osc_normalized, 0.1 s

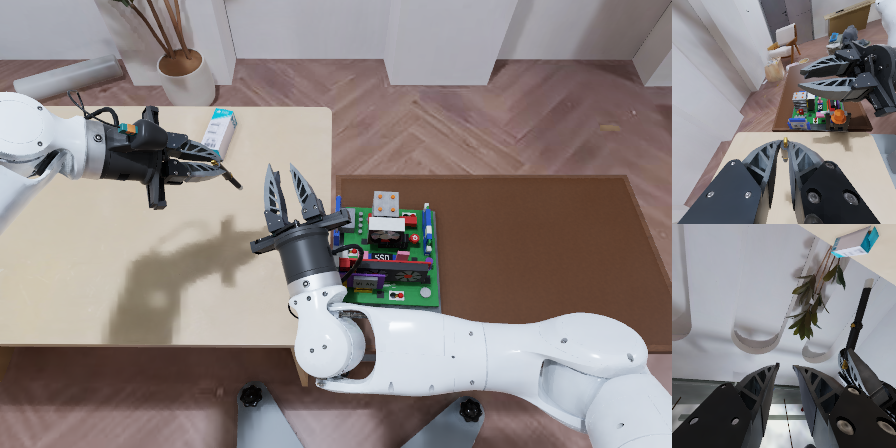R 476 164 287, 91 32 25, -23 92 -32, 24. L 504 276 271, 35 -75 -57, -93 -20 -30, 11. Camera 85 64 814, 51 3 -86, 5 -100 0

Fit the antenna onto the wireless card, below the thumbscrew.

[-0.003, 0.004, 0.001, 0.000, 0.000, 0.000, 0.43, 0.004, -0.084, 0.044, -0.064, 0.052, 0.003, 1.00]
